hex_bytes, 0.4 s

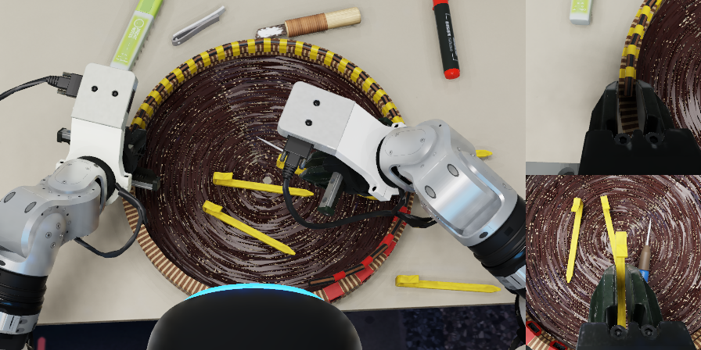R 42 775 304, -61 76 22, 35 1 94, 7. L -150 817 364, 18 68 71, 97 0 -24, 14. Camera 864, -1 93 36, 100 1 0

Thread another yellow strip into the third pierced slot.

6CC8389077C083C813FFF800800800800800800FFF
